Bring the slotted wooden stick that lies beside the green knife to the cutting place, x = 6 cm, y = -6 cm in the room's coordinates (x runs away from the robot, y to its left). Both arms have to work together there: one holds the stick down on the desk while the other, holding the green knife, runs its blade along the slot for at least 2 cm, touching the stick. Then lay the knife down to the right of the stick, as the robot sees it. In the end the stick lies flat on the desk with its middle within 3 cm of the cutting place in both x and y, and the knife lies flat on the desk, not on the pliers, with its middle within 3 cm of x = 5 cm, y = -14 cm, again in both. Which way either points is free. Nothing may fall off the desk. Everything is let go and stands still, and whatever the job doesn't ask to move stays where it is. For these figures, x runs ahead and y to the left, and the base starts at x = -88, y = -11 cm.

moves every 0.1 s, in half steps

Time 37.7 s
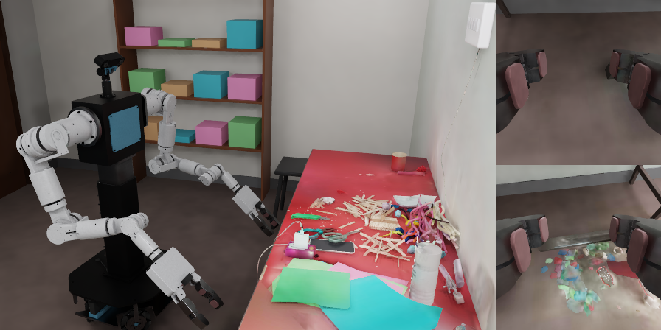C520 R464773593569566471458504409101e311718650 L533795799568569474464500407102e385721866 E500534

R505500511499498498500 L499498498502502499494
R513496525500496496500 L501490491501504497494
R512498528500494496500e482494468 L500488489501506497500
R514498527500494496500e481492456 L498490490502506499500
R509500522497494499500 L501490491502504499500
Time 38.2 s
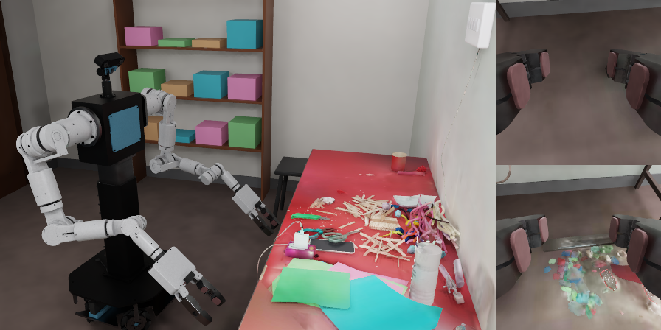C520 R466773598571565473462503408101e308717646 L533794799567569473460502408097e386721868 E500534

R511498526499494498500 L502488490501504497500
R514496529500494496500e488492472 L500488489501506497500
R514496529500496496500e488492466 L499488492504506498500
R508500518498492496500 L498482486505508496494
R505498513498490494500 L499476477505510496494
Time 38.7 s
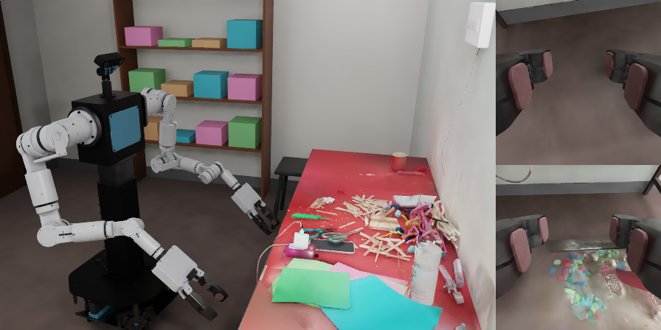C520 R469773605575562477469502405101e305715640 L532792797567568471454507411089e388720871 E500534

R503498507498492496500 L497474477505512496500
R504498509500492496500e482486462 L497474477505512496500
R506496508500492494500e479484457 L498476479505512496500
R503494507498494496500 L500474478505512496495
R505490513 L500474478507512495494
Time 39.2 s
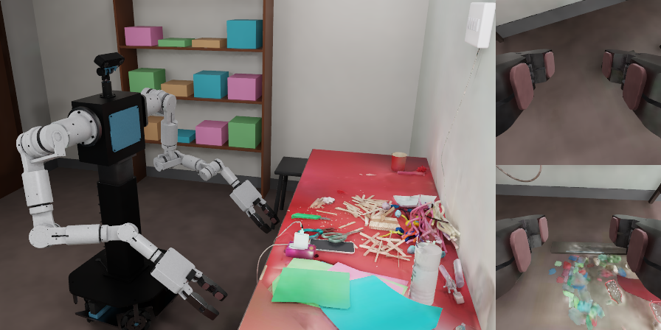C520 R470773607578560480475501403101e302713633 L531787792566568467445514418083e392719876 E500534

R509488516 L499472477507512495500
R509488516 L497472477505512496500e527490523
R510488518e505496491 L498474479505512496500e525490524
R519472540502498499494e516498497 L498462468510520493494
R528456560499498498494 L494448455513528490494
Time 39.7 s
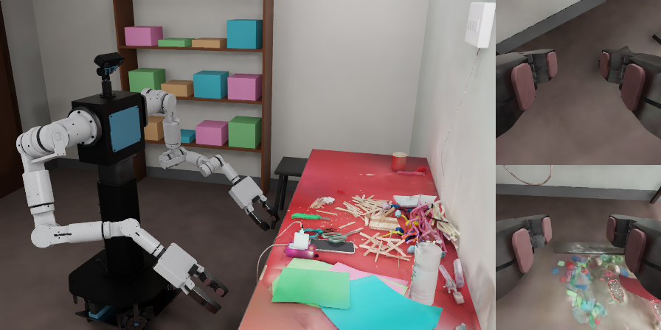C520 R472769613578560480476500403094e304713634 L529780786563568463433524429075e400716882 E500534

R533450573 L496442450515530489494
R534452575503496497500 L496442450515530489495
R535450572503496497493e535502520 L499438451514530487495
R532452571501498497493 L497440451515530489494
R533452573 L499440451515530489494e583454517
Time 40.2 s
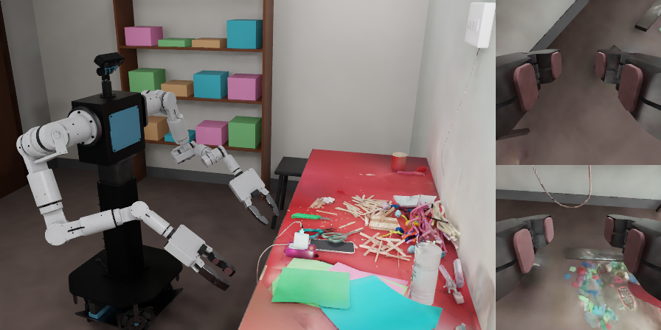C520 R480758631578559482478499403088e314714641 L528766773558569456419540456059e418707887 E500534

R533452573501498497500 L501438450515532489495e583448512
R533450573503496497493 L501440452517532489494
R533450573503496497493 L502438449514530487494
R533450573 L502438447515530489494
R532452576 L502438449515530489495e579436486
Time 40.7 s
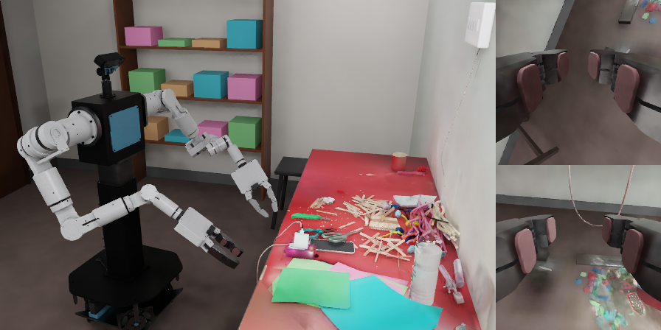C520 R488745649580558483480499402081e326713649 L527752761550571451415552489041e438693887 E500534

R533452573501496497494 L503436446512530488495e574432486
R533452573501496497494 L505438450515530489495
R530450572 L506438448515530489494
R531450574503498497500 L507436445515530489494
R534450575503496497493 L505438446515530489494
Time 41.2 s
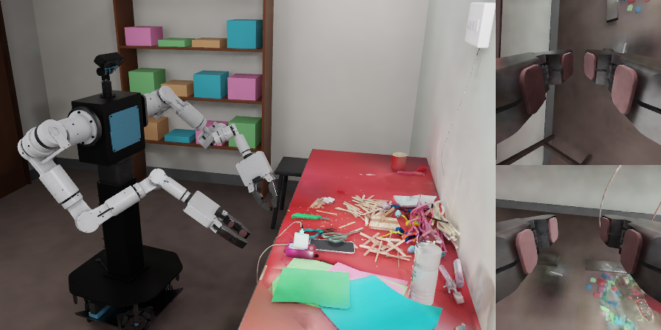C520 R495735665581557484482499402074e337710658 L529740751543575449421558518027e454677881 E500534

R531452574501496497493 L509436444514532487493
R531450574e552470511 L510438446515532489494e534458438
R531452574e555466503 L510438446513530490500e529464429
R532448571501496497495 L509440440513530490500
R531450574501496497495 L514440442515530489500
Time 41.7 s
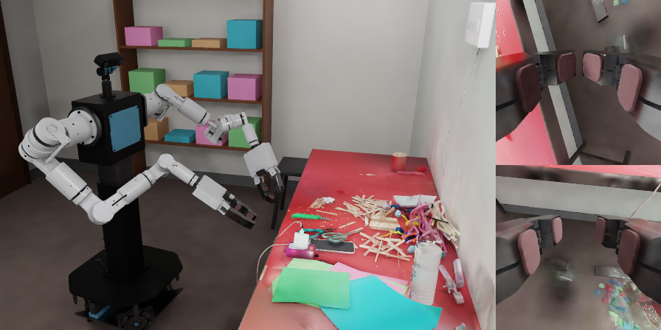C520 R503722685581556486484499401062e352702663 L533725738535579450439560552013e464663865 E500534

R531452574501496497500 L520440444515530489500
R532450576e554452505 L521442446515532489500e512456410
R523464553e548456484 L515456459510522493500e502484428
R514474527 L504474468502510499500
R509486520 L501482478501508497500
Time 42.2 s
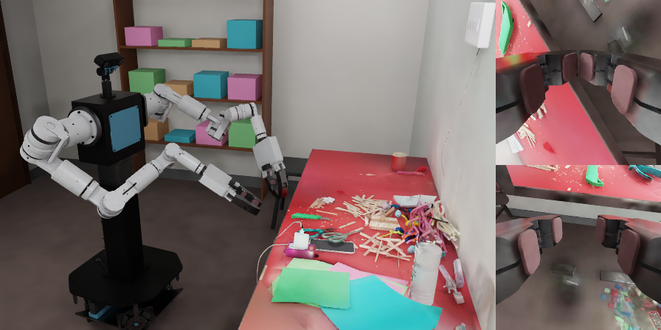C520 R509713696582555487485498401062e362693665 L537717729530582452454557569014e467653848 E500534

R507486523e521478483 L501484482503508497500
R508486523501498497500e523474473 L501484482503508497500e495498467
R508486514 L501484482503508497500e495504467
R506490515 L496486480502508499500
R505490517 L497488484
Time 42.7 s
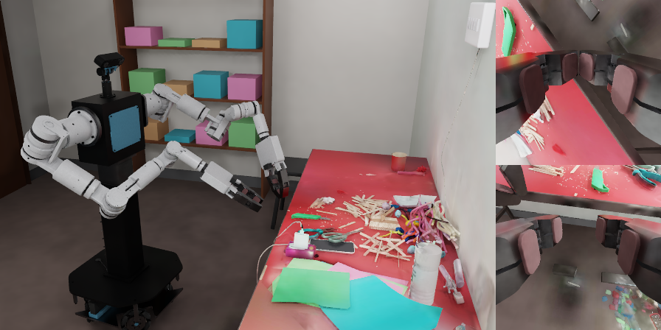C520 R510711700583555487486498401062e366688663 L539715727529584453459555573014e467651842 E500534

R503492518e518476481 L500488485501504497500
R503494518e520472476 L498490486501506497500
R506492508 L497490488e493506479
R505492511 L498490490502504499500e492508475
R502494514 L496492484502506499500
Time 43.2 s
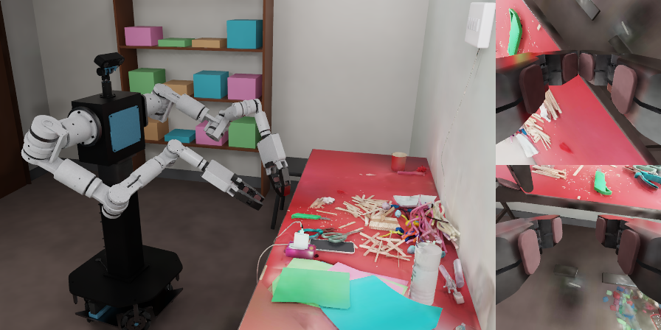C520 R511710702583555487485498401062e369684661 L540712726529584453462555575014e466651839 E500534

R502494514e509486490 L496490486
R504494514e512484486 L498490490500504500500
R504492509 L497492488501506497500
R501494513 L497492488e493508479
R501496513 L495492489500504500500e493508477
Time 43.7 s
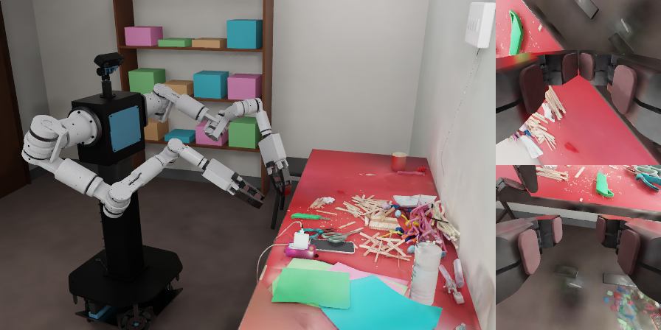C520 R511709703583554487485498401062e371681660 L542711725529584454465554577014e466650836 E500534

R503496512 L492492486
R503496512e505492491 L496492491502504499500
R501496513502498499500e504490490 L498494490
R503494512 L497492488499504498500e495504483
R502496510 L495492489e492508482
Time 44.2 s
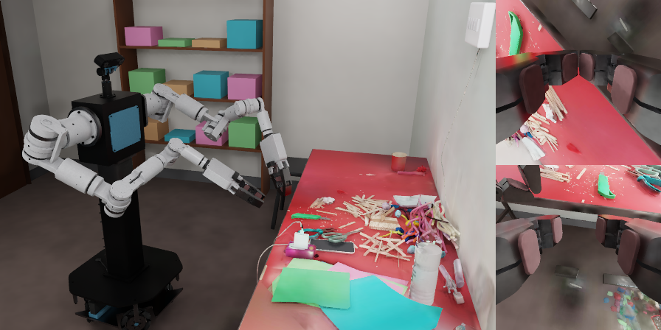C520 R512708704583554487486497401062e372680660 L542712725528585455467553578014e465650833 E500534

R501496513 L495494489500504500500
R501496513 L495494487
R501496513 L495492489502504499500
R501496513 L496492491
R500498511 L496492491e495506487
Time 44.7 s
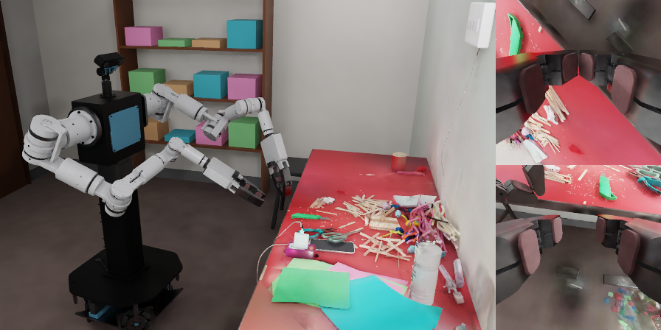C520 R512708705583554487486498401062e372679660 L542711724527585455469552580014e465648831 E500534

R499498509 L494494492e493510490
R499498509 L493494488
R499498509 L494494492
R500500506 L496496495
L497498497
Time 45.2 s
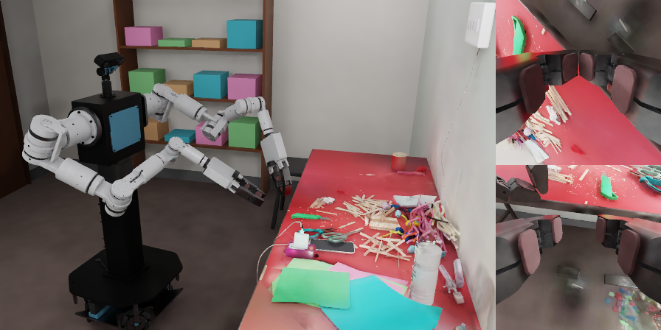C520 R512708706583554487486498401062e373679660 L542710723527585455469552580014e464649829 E500534

L499500498
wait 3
B505502498
B509503497
B514505496
B517506496
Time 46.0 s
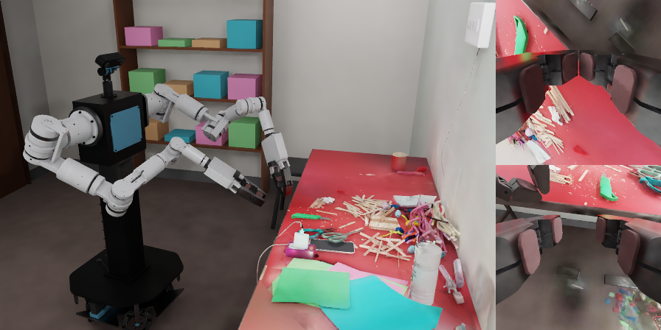C520 R513708705583554487486498401062e373679660 L543710722527585455470552580014e465649828 E500534

B518507495
B518508495
B518508495
B518508495
B518508495
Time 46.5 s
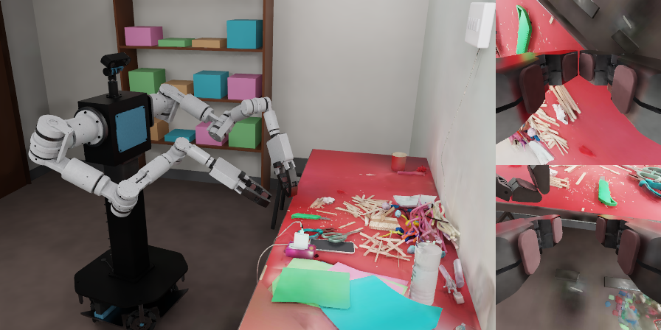C520 R520708703583554486485498401062e379679659 L549710719526585454471552580014e473649826 E500534

B518507495
B518507495
B518507495
B518508495
B518508495
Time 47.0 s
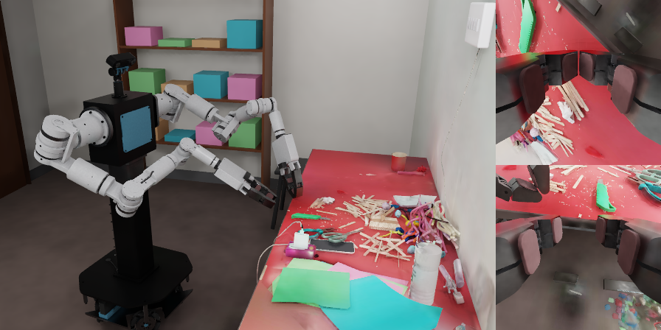C520 R525708701583554486484498401062e384679658 L555710717526585454471552580014e480649825 E500534

B518508495
B518508495
B518507495
B518507495
B518507495
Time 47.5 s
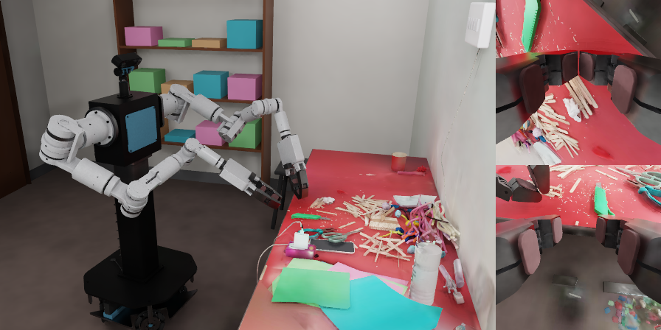C520 R531708698583554485483498401062e389679658 L560710714525585454472552581014e487649823 E500534

B518508495
B518508495
B518508495
B518508495
B518507495
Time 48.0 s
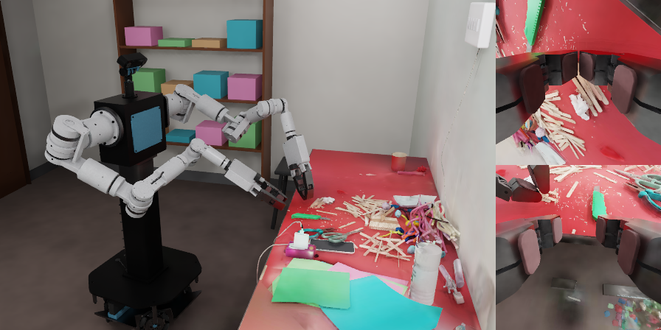C520 R536708696582554484482498402062e394679657 L566710711525585454473552581014e493649821 E500534

B518507495
B518507495
B518508495
B518508495
B518508495
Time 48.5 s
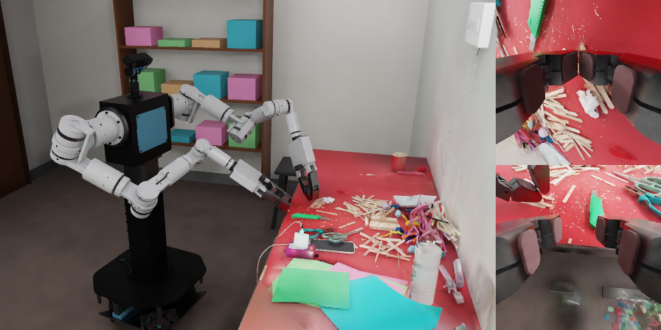C520 R542708694582554483481498402062e399679656 L572710709524585453474552581014e500649819 E500534

B518508495
B518508495
B518507495
B518507495
B517507495
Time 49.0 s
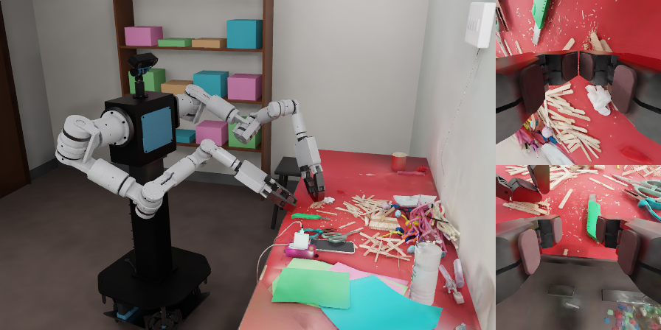C520 R546708691582554482480498402062e404679655 L577710706524585453475552582014e506649817 E500534

B517508495
B517508495
B518508495
B518508495
B518508495
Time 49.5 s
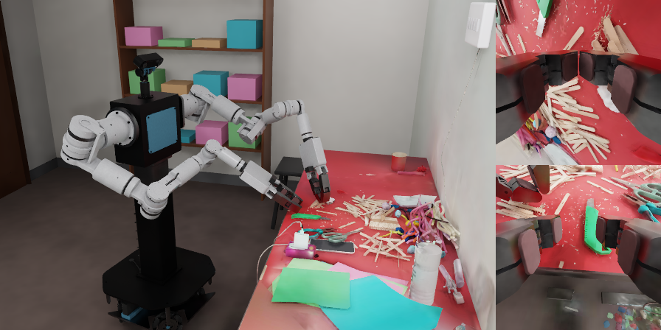C520 R552708689582554481479498402062e409679654 L582710703523585453475552582014e513649815 E500534

B518507495
B518507495
B518507495
B518508495
B518508495
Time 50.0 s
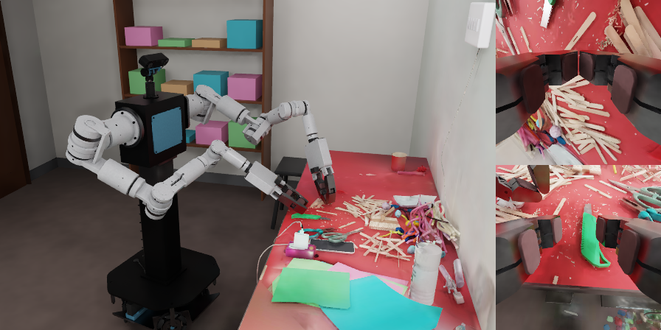C520 R557708686582554481478498402062e414679653 L588710700523585453476552582014e519649813 E500534

B518508495
B518508495
B518508495
B518507495
B518507495
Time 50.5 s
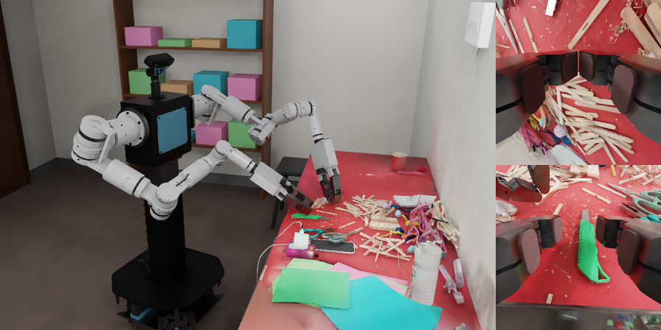C520 R563708683581554480477498403062e419679652 L594710697522585452477552582014e527649810 E500534

B518507495
B513506496
B508505497
B504503498
hold
